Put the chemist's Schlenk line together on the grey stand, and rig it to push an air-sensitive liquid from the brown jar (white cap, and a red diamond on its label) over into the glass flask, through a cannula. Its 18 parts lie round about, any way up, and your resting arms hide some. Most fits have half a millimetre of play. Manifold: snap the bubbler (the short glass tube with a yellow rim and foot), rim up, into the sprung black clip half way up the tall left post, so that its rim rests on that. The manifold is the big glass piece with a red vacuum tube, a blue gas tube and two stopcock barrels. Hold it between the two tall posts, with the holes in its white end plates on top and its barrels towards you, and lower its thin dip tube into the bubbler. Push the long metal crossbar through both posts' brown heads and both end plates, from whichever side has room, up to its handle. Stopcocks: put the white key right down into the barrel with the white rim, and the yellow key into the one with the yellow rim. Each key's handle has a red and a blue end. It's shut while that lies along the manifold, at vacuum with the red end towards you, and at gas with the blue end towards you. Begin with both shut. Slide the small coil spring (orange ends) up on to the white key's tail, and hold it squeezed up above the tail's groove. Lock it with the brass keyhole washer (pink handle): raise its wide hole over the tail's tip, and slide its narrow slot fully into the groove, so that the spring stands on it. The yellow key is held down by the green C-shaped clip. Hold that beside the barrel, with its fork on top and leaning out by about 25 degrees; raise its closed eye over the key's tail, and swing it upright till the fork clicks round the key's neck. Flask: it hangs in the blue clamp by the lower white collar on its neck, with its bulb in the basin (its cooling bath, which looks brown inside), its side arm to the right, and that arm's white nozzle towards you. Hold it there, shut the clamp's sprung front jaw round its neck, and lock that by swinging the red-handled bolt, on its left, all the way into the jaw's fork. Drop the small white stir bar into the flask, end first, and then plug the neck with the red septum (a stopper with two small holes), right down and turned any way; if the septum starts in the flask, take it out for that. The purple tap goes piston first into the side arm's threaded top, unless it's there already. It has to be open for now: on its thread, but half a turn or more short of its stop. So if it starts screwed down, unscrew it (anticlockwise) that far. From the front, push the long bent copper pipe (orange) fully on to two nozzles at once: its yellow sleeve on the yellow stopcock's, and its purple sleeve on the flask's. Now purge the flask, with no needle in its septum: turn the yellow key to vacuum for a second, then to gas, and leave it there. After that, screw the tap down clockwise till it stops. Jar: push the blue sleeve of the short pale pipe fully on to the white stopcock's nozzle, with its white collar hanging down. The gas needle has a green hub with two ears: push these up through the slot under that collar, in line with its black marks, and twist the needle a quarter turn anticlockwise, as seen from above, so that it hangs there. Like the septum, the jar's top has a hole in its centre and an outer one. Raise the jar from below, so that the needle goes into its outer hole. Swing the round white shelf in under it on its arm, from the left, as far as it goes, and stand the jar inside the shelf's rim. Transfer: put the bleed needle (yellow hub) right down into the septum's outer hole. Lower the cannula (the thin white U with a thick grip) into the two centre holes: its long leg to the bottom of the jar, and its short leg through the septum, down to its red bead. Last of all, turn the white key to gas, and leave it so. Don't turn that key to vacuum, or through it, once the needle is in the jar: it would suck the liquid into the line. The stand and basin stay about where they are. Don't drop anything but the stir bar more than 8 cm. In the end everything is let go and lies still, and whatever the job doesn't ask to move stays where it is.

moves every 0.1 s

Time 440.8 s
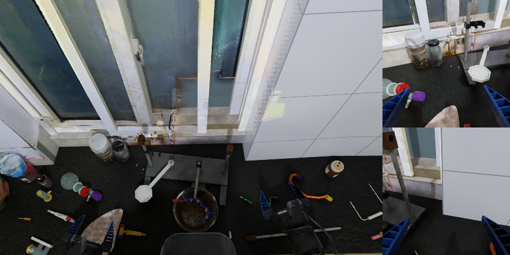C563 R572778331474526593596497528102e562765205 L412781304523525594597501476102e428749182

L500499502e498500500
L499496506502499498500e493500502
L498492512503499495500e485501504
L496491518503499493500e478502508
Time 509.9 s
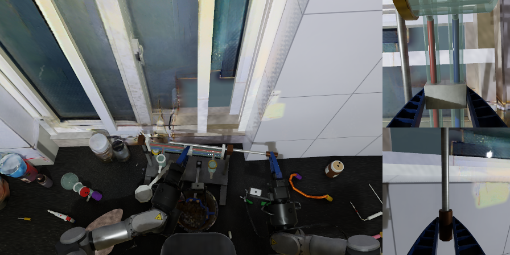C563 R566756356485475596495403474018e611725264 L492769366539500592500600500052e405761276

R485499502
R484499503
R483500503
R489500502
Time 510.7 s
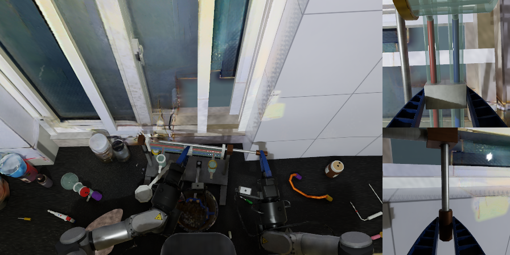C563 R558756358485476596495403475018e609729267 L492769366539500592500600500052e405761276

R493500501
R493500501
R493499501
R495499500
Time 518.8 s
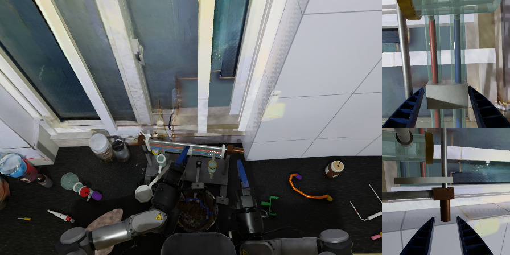C563 R538758350485475596496403474031e601742271 L492769365539500592500600500061e405761275

L482502464e478501477
L480502457e475500473
L490502476e487499485
L498500494
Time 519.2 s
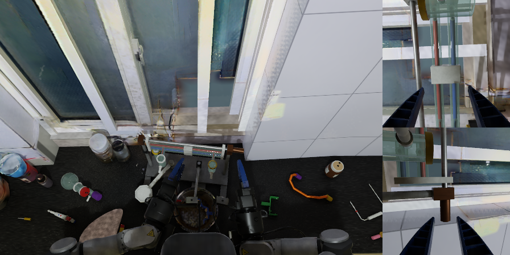C563 R538758350485475596496403474031e601742271 L487769353539500592500600499061e399761268

hold
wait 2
L495498498499500497500e496499498
L486497494495499490500e488495492
L476495489491498483500e480491486
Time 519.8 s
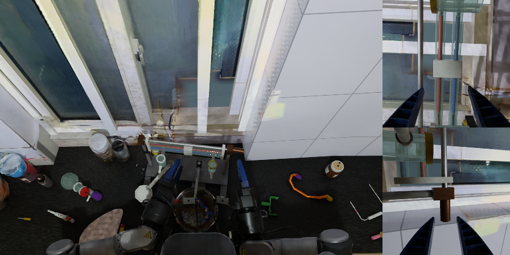C563 R538758350485475596496403474031e601742271 L484769352539500592508600496061e396760266

L471492486489498480500e476487483
L474492486490498482500e478487484
L483494491494499488500e486491489
L493498496497500495500e494496495
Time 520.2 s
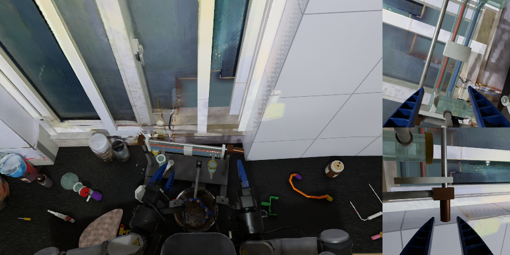C563 R538758350485475596496403474031e601742271 L475766346537502593533593485061e388755260

L498499499
hold
hold
hold
L493503495497499497500e495497494
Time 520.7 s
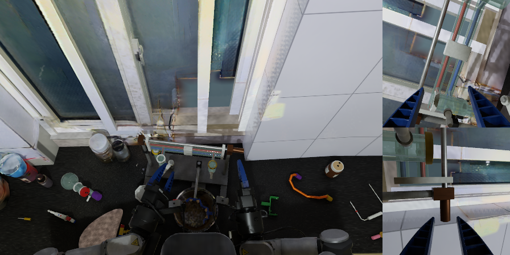C563 R538758350485475596496403474031e601742271 L474766346537503593535592483061e387754259

L479510482489499491500e482486482
L470514471483499487500e473475474
L476511474486499490500e478477479
L490505488494499496500e491490491
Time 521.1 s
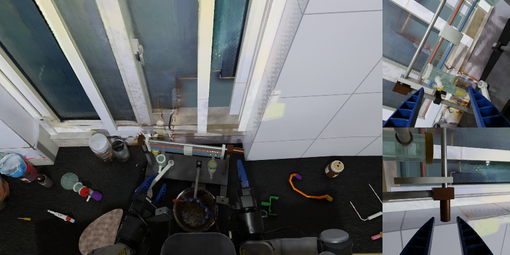C563 R538758350485475596496403474031e601742271 L466770336537513592548582469061e380747251

L498501497
hold
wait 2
L498503501499499499500e500500500
L493507503496497497500e499499501
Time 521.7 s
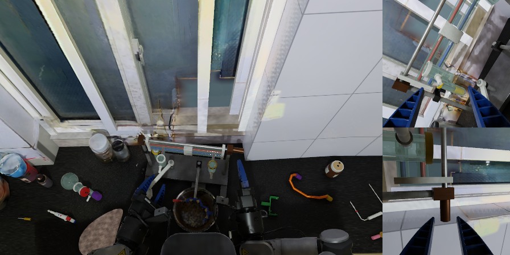C563 R538758350485475596496403474031e601742271 L465771336536515592550580468061e379746251

L485513507492494495500e498497501
L477518510489491492500e497495501
L469522513487487489500e497494502
L462527513485484488500e497493502
